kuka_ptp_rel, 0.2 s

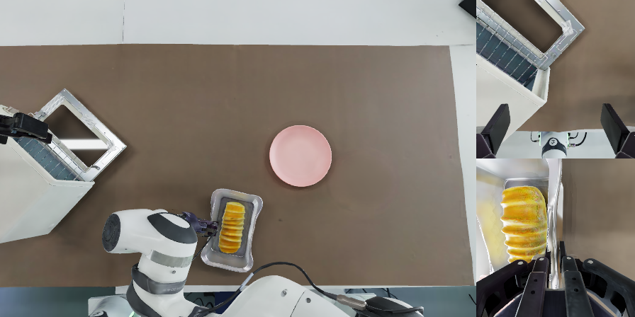R joints 39 35 24 -87 -22 91 -99, 331 57 45, -8 -48 -87, 17 85 -49, 12. L joints -8 2 3 -91 -1 87 0, 540 413 317, -13 -1 -99, 1 -100 1, 88. Camera 442 -20 846, 11 0 -99, 0 -100 0

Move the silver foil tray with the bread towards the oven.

R: PTP_REL {A1 0.33, A2 0.76, A3 -0.02, A4 0.49, A5 -0.16, A6 0.24, A7 0.17}
R: GRIP(12.8)
